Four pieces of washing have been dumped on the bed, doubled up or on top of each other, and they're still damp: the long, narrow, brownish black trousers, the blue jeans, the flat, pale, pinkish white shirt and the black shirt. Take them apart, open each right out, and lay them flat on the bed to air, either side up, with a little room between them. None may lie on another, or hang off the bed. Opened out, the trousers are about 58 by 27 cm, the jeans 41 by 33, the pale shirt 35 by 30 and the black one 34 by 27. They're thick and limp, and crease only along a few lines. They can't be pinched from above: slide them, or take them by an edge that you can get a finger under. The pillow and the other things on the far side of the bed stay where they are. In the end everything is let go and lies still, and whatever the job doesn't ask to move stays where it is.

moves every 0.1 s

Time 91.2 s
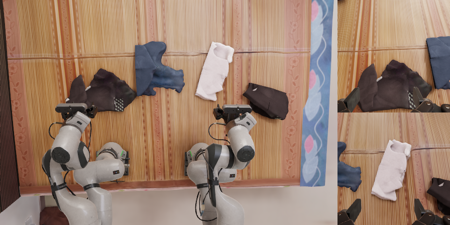C597 R583807223502589545600498498089e566755074 L407804227499588548600500501090e428756077

L498515503498499505492
L497529506497497510492
L495541509496496515494
L491548510495494518493
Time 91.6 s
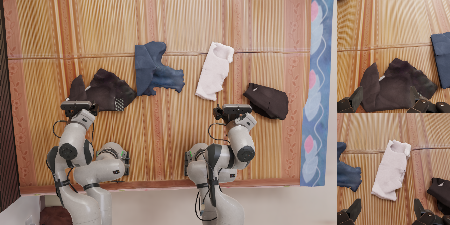C597 R583807223502589545600498498089e566755074 L408811228492588546600508502081e431754079

L489550510495494519493
L488549511495494518493
L487548511495494518492
L487548511495494518492
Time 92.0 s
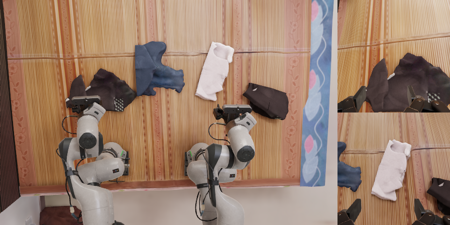C597 R583807223502589545600498498089e566755074 L406826231474587542596526505069e438748087

L488547512495494518494
L489548512495494518500
L489548513495494518500
L489548513495494517500
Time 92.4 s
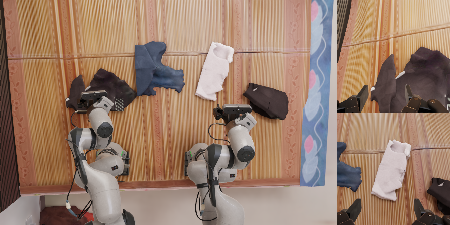C597 R583807223502589545600498498089e566755074 L402840233456582536589544508066e448742102

L489548514495494516500
L489548515495495516500
L491545517495495515500
L490545519496495515500e529501583
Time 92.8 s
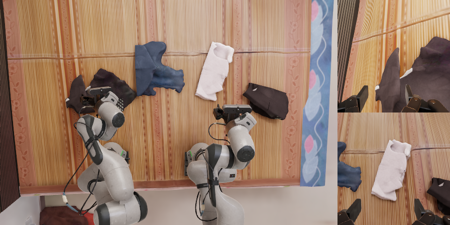C597 R583807223502589545600498498089e566755074 L399853234442576529581559509066e460740119

L490544519496495515500
L490541519497496514500
L494529518498497510500
L493523516499497509500
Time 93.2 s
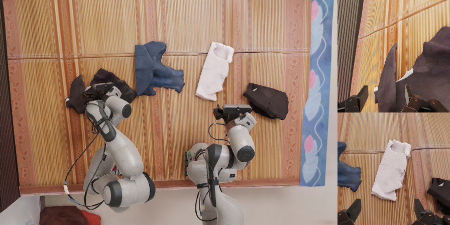C597 R583807223502589545600498498089e566755074 L395867236429567522570571509066e469744142

L491517514500498508500
L489514512500498509500
L488511511500498510500
L489508511500499509500
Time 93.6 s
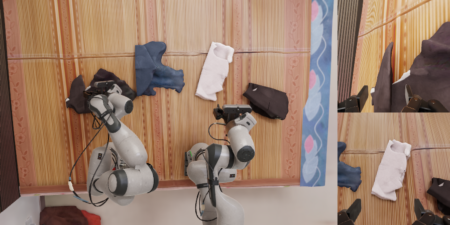C597 R583807223502589545600498498089e566755074 L393873237426564519567574509066e473748150

L490506511501499509500
L490504510501499508500
L491504510501499508500
L491504510501499508500
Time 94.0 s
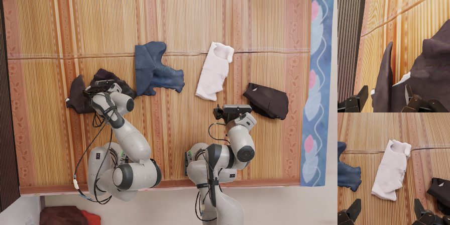C597 R583807223502589545600498498089e566755074 L392875238423561518563577509066e476751154

L492504509501499507500
L493502509501499506500
L494499508501500505500
L496498508501500504500
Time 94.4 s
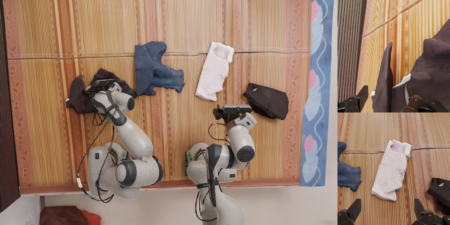C597 R583807223502589545600498498089e566755074 L390877239421559518561579508066e478754156

L497498507501500504500
L498498507501499503500
L497498507501499503500
L497498506501499503500
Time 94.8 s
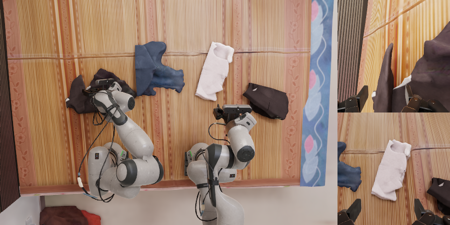C597 R583807223502589545600498498089e566755074 L390876240420558518560580509066e479755157

L498498504
L499499502
hold
hold
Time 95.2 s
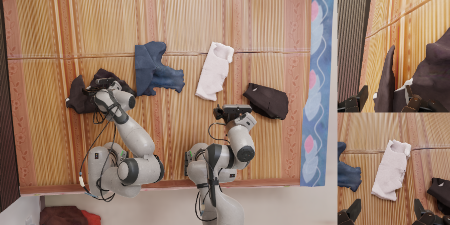C597 R583807223502589545600498498089e566755074 L390876241419556518558581510066e480756157

hold
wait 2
L490503500
L479506501
L470509503
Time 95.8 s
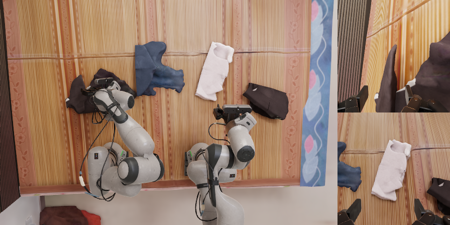C597 R583807223502589545600498498089e566755074 L387876240419556517558581510066e480757159

L465512504
L466511505
L470509506
L476507507
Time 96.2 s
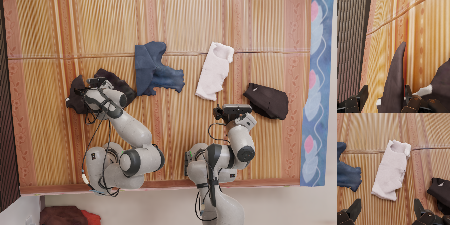C597 R583807223502589545600498498089e566755074 L377879241419556516558581510066e481762167

L486505507
L489504506
L491503505
L491503505
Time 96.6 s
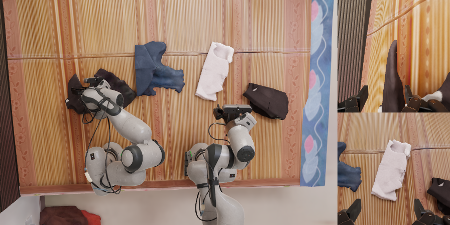C597 R583807223502589545600498498089e566755074 L373880241419556516558581510066e482766171

L490502504
L490502504
L490502504
L492502505
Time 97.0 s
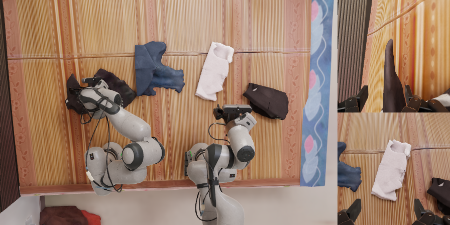C597 R583807223502589545600498498089e566755074 L370880241419556516557581509066e482768173

L495502505502502499460
L498501505502502499460
L500501504501502499460
L500501504501502499460
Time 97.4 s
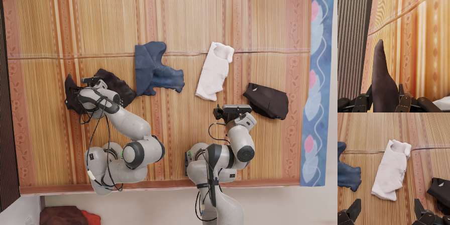C597 R583807223502589545600498498089e566755074 L368881242419556517558581509040e482769174

L501501504501502499460
L500500503501501499466
L499499502501500500475
L499499501500500500478
